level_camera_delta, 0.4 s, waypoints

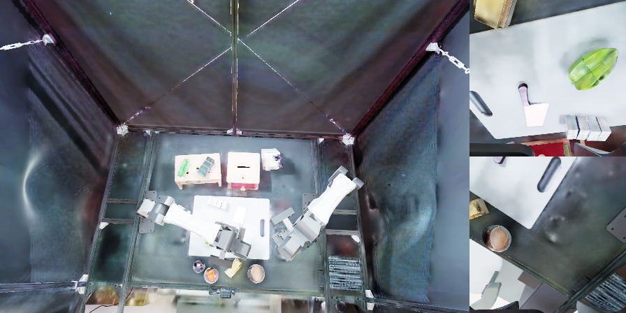R 229 1144 79, -9 99 -9, 85 13 50, 73. L -14 1226 201, 5 97 25, -97 -1 25, 74. Camera 1345, 0 92 39, 100 0 0

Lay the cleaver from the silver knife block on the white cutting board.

done
